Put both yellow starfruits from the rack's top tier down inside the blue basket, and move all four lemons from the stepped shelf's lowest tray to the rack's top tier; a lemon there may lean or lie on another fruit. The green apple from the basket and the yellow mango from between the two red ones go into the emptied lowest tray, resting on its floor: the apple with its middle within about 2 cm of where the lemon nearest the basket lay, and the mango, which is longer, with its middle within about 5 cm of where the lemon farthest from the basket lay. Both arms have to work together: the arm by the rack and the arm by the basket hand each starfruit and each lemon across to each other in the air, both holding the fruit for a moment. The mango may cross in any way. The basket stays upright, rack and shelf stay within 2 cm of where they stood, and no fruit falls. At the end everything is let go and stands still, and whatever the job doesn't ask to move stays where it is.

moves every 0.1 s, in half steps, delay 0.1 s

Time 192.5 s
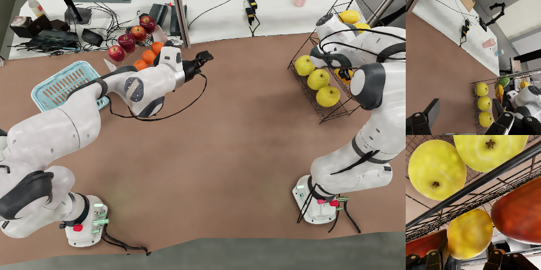C566 R678744431565574481532496595052e627634339 L503682400555550567560421509078e391629280

R449446509 L512496511505512518500
R446440509 L514496510505514518500
R436432508 L513494509505514518500
R427426509500504504490 L513494509506516520500
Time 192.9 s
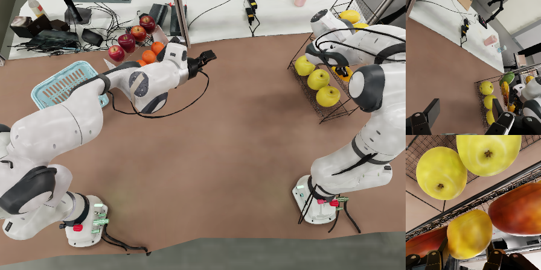C566 R672738433566573482531495595052e625634338 L505683402554552566567426504078e391630282

R435436506500504504490 L509494506504514517500
R431434507499504506490 L509496506504514517500
R428432506499504506490 L509496506504516517500
R437438505500502507490 L506498506504514514500
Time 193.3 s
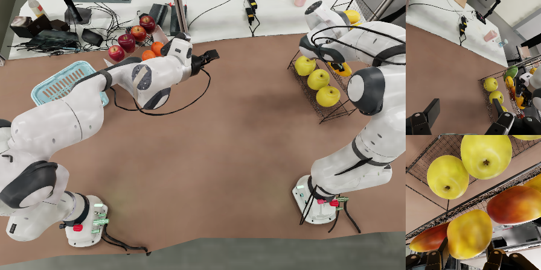C566 R664730435566573482531495595052e623633336 L507683403553555564574433497078e391630285

R426438503499500517490 L506498506504514514500
R420438497497496525490 L506500506504514514500
R419438495496494531490 L507502503503514515500
R414440491493490538490 L507502503503514515500
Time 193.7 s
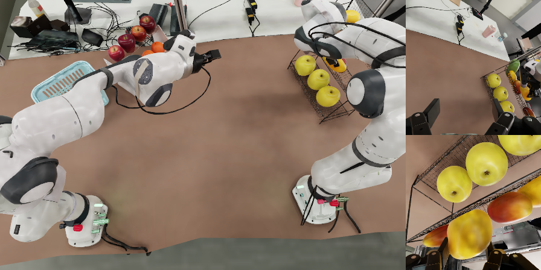C566 R654723436562577483531496595052e622632334 L508683404554557562578438489078e391630288

R406444487493488545490 L508502505503514515500
R399448484491486549490 L506502506503514515500
R397452483493486552490 L506504506503514512500
R395454484491484553490 L507504507503514512500
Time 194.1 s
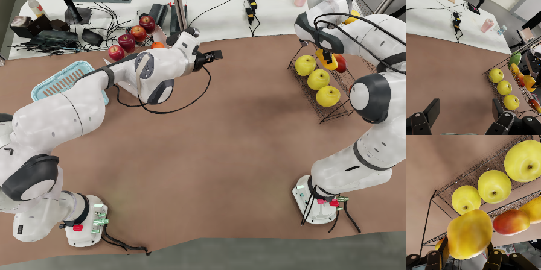C566 R641717434547587484527504596052e622630330 L510683405554560559581444482078e392631289

R393458485492484555490 L505506508503516512500
R394460487492484555490 L505508508504516514500
R394460487492484555490 L505508508504516514500
R394462487491484556490 L506510510503516512500
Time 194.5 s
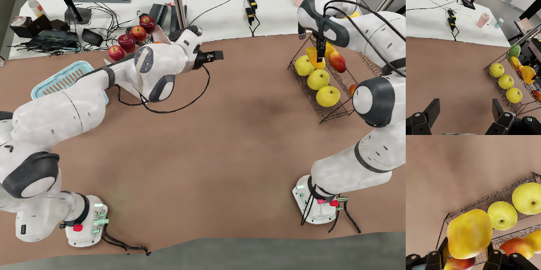C566 R627713432525595483519513597052e622629327 L510683405555562556582450474078e392631291

R393464488491482556490 L506510510503516512500
R391464489491482556490 L506510513503516512500
R392466491492482558490 L506512513503516512500
R390468492492482558490 L507512515503516512500
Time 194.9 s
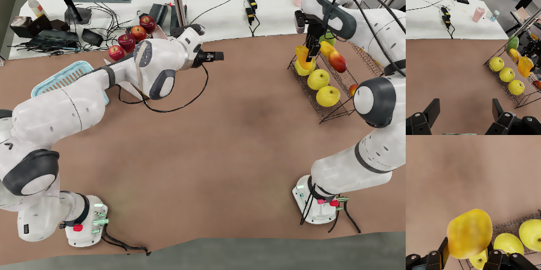C566 R612710430501598479508521598052e622629326 L511683406557564552582455465078e391631292

R391470494492482558490 L508514516502516511500
R391474496492482558490 L508514516502516511500
R389476498490482559490 L509516518502516511500
R388478500490482559490 L507516519502516511500
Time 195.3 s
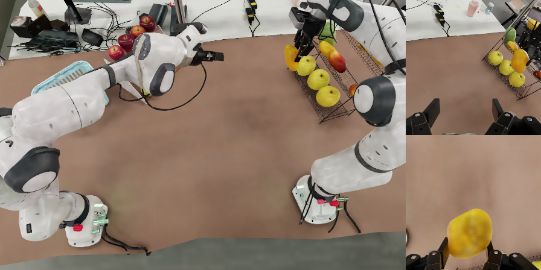C566 R597708428478594474496525597052e623629328 L511683406558566548581460457078e391632294

R390476502490482559490 L507516519502518511500
R390476502490482559490 L507516519501518509500
R390474502491482560490 L507518519501518509500
R391474504491482560490 L506518520501518509500
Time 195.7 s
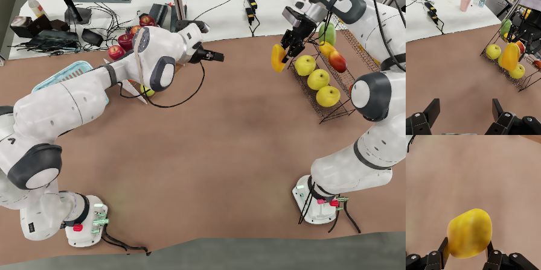C566 R581708426456584467483528594052e623631332 L511684407559568543578464449078e392633296

R392474503491484560490 L506518520502518506500
R393472504491484560490 L507518522502518506500
R393472504492484562490 L505518523500518507500
R395470503491482563490 L505520523500518507500
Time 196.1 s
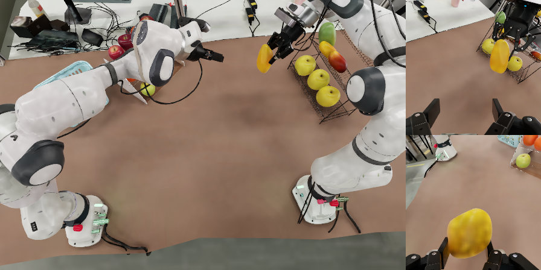C566 R565708424438567459470528591052e623634338 L511685409561570537574467441078e392633298

R395470503491482563490 L505518523500518507500
R396468505491482563490 L506520525499518506500
R396468508492484565490 L506522525499518506500
R398466508492484565490 L507524526499516506500
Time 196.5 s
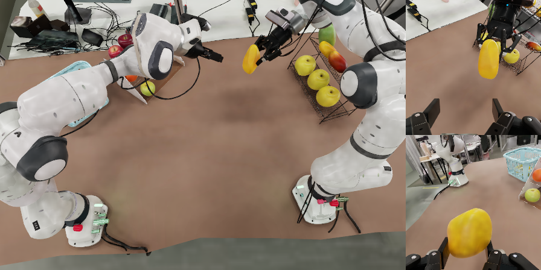C566 R550707423426546451457524587052e622639346 L511686410562572531568469434078e393635301

R401464509492486565490 L511528528499514506500
R403464505493486559490 L524540530499510503500
R408466502494488554490 L534548531498506501500
R420466501495490548490 L540554529
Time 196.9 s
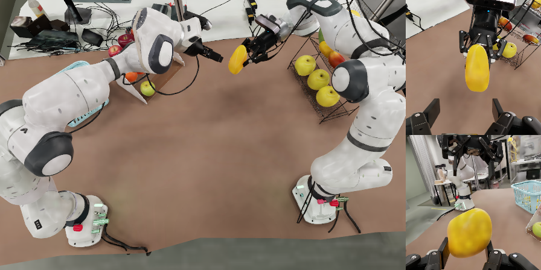C566 R535706421421523444446517583052e621646355 L512689412563573527563471429078e395637304

R446466504498492534490 L531544525
R461468502502496525490 L531542525
R471468500504498517490 L529536527
R477466498504498514490 L523532525
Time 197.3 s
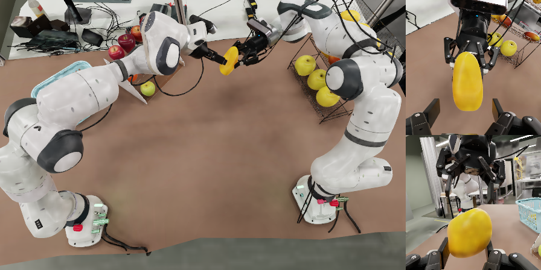C566 R526706420420511440442513580052e620651360 L517694413564573525562470428078e399640307

R484468501504500514490 L522532524
R488470503505500511490 L521530525
R493472507505500511490 L518528524
R493474507505502511490 L518528524
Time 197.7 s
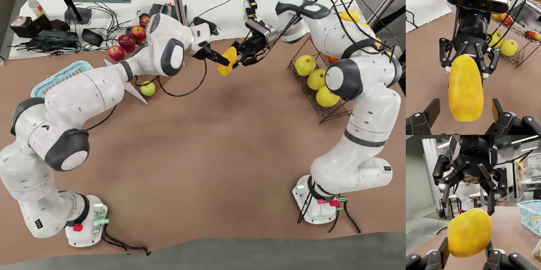C566 R525706419421510440441512580051e619651360 L520697414563573524562470427078e401643308

R493474507505502511490 L517526522
R493474507505502511490 L517526522
R496478505503500508490 L517526522
R497484502 L512522523
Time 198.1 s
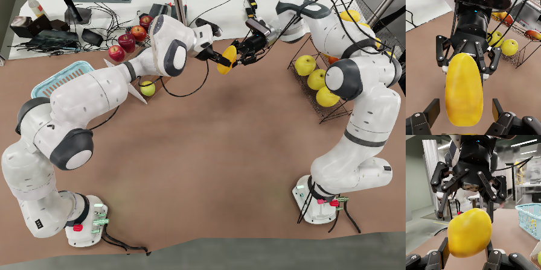C566 R524704419420508441441509580051e619651360 L521699415563573524562470427078e403644310

R500490500 L509518521
R500496500 L506514520
L505512518
L504512517
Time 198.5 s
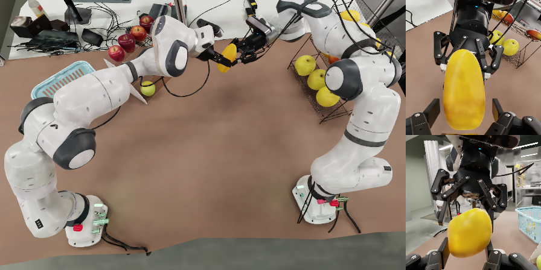C566 R524702420420507440441508580051e619651360 L522700416563573524562470427078e404645310

L504512517
L504512514
L505510511
L504504507
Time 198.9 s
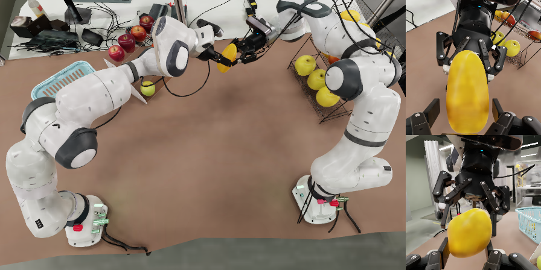C566 R524702420420507440441508580051e619651360 L522702417563573525563470428078e404646311

hold
hold
L499496498
L496498498
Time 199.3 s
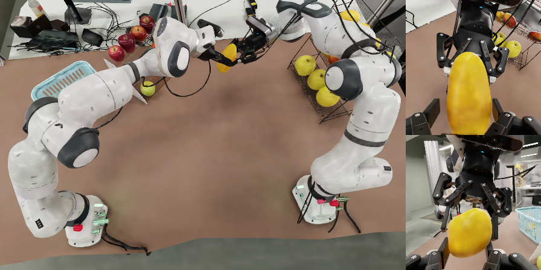C566 R524702420420507440441508580051e619651360 L523702418563573526563471428078e405647312

L496500498
L496500498
L498500497498500501460
L498500497498500501460
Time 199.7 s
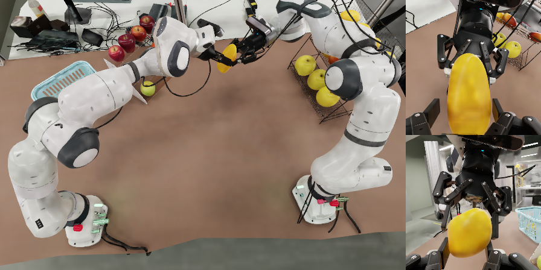C566 R524702420420507440441508580051e619651360 L523702418564573526563471428077e405647312

L498500497498500501460
L496502498498500501460
L491504501499500503460
R499496498 L491504501499500503460
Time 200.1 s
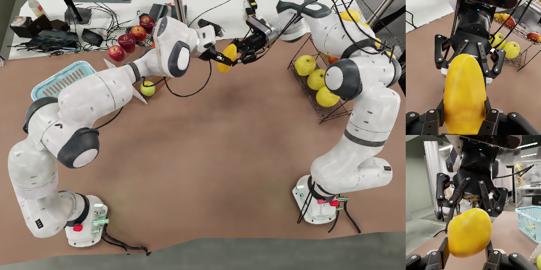C566 R524703420420507440441508580051e619652360 L524701418564573525563470428054e405647312

R499496498 L491504501499500503460
R499496498 L491504501499500503460
R499496498 L491504501
R499496498 L491504501
R499496498 L491504501
L493504500
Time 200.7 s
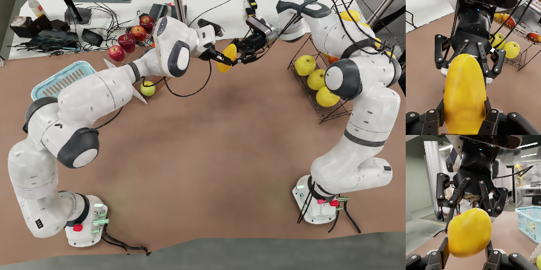C566 R524703420420507440441508580051e619652360 L524701418564573525563470428054e405647312

L494506502
L494506502
L494506502
L494506502
L494506502
L496506500
L496506500
L496506500
R502498499500500500527 L496506500
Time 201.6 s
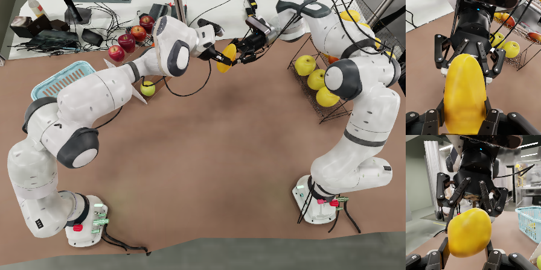C566 R524703420420507440441508580051e619652360 L523701418564573525563470428054e405647312

R502498499500500500527 L496506500
R502498499500500500527 L497506502
R502500499500500500520 L497506499
R503502501500502500511 L501504497
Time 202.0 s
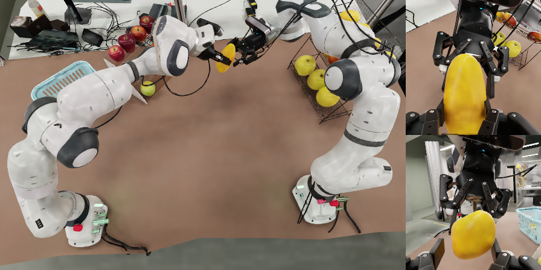C566 R524702419421507440440508580073e619652360 L522702418563574525563470428054e405647312

R502506503 L507500496
R502506503 L508498495
R502506503 L508498495
R501506502 L508496495
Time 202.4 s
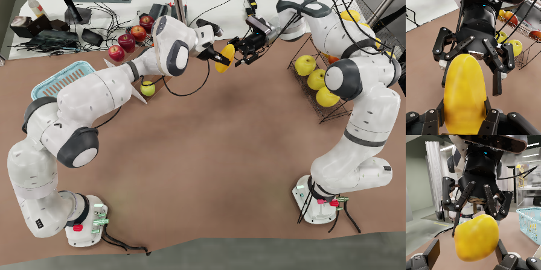C566 R524702419421507440440508580079e619651360 L522702418563574525563471428054e405647312

R500506500 L508496495
R497506499 L507494496
R496506498 L508494497
R504504507 L498486497
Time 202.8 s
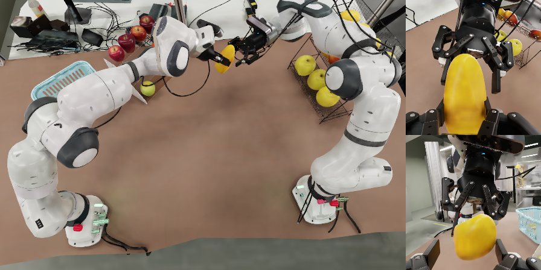C566 R524702420420507440440508580079e620651360 L522703418563574525563471428054e405647312

R513500513 L490478495
R538498533502500499511 L470472498504498502490
R559498548502500499511 L451468498504498507490
R555498545502498499509 L451476498503498508490
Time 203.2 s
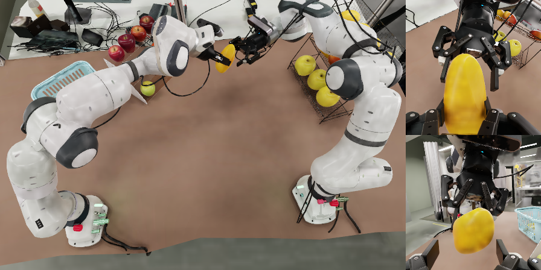C566 R526702421419507441442508581086e621652360 L522701418562574525563471428054e404646311

R564502552 L439500508504496517490
R569508556499494498500 L433524517505496526490
R569512556501492497500 L431540523505496530490
R556516547501492497500 L431548530504496533490
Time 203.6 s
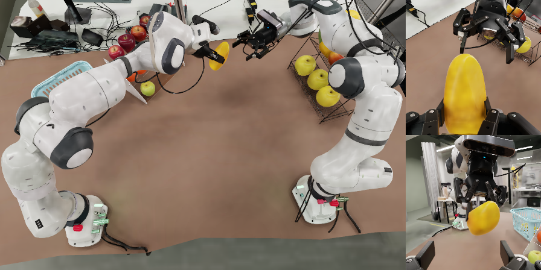C566 R535700428418506443443507582090e624653362 L514701420556578529567479428054e402644310

R542516535500492496500 L430554535506494534490
R525516524500492496500 L434556542508494535490
R513516513500492496500 L435560547508494535490
R508514509500492496500 L439562549508496535490
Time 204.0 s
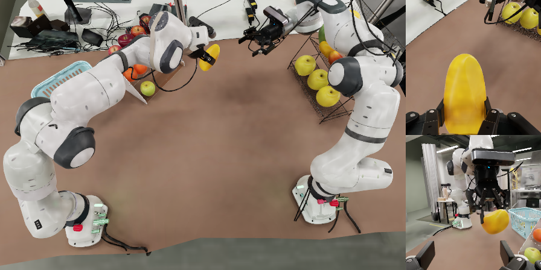C566 R541700432418505443443506582090e626657365 L504708425541585533571493430054e403645310

R508514505501492494500 L441562552510496534490
R508514505501492494500 L443560556510496534490
R507514503501492494500 L444558557510498534490
R507514503500492496500 L445556559510498534490
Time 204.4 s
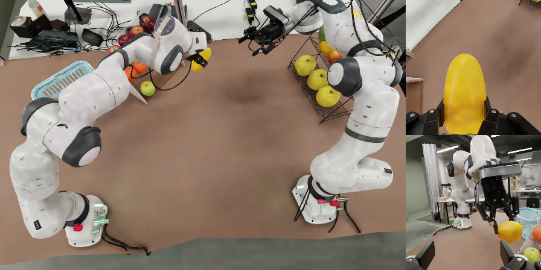C566 R542700433418506443443506582090e626658366 L494718432526589538572508431054e405648312

R503512505500494496500 L446554561512498533490
R500508507 L447554562511498531490
R499504506 L447556562511498531490
L447556562511500528490
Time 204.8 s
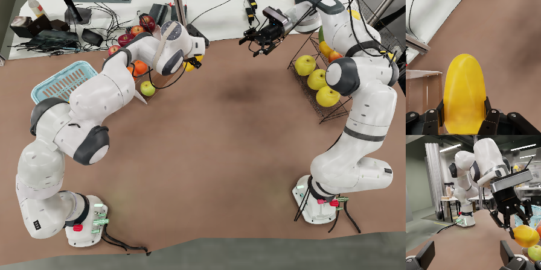C566 R542702433420506440441508580090e626660367 L484727439511590542570523433054e408652314

L447556565511500528490
L448556564511500528490
L449554568512502526490
L450556570511502524490
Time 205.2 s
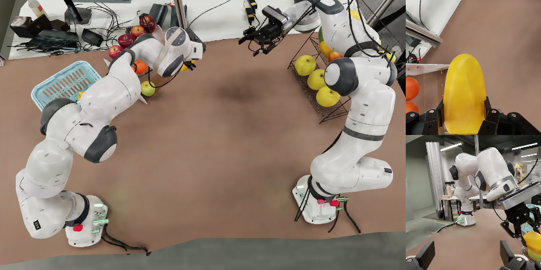C566 R542702434420507440440508580090e625661368 L475736446499589546567535434054e411657317

L449556573512504523490
L449556576513504520490
L448558578513506520490
L450558577512506519490
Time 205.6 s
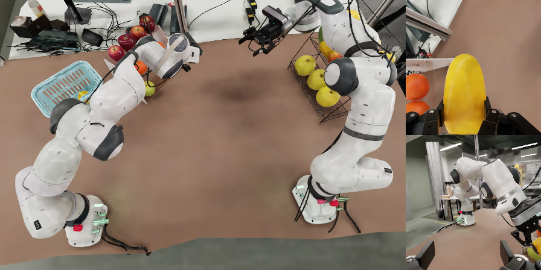C566 R542702434420507440441508580090e626661368 L466745454489586550562545436054e413663321

L450556577512508519490
L451556579511510517490
L451556579511510517490
L451558579510512515490
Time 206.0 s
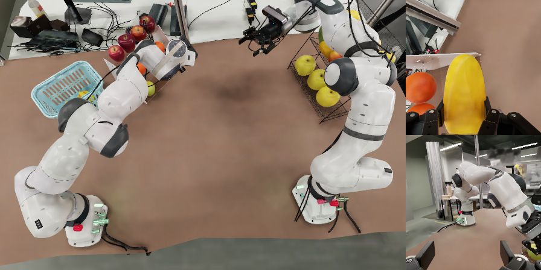C566 R542702434420507440440508580090e625661368 L458754462483583554558553438054e414670325

L456556576510512515490
L462552570507514515490
L471540559505512511490
L485534550504512509490
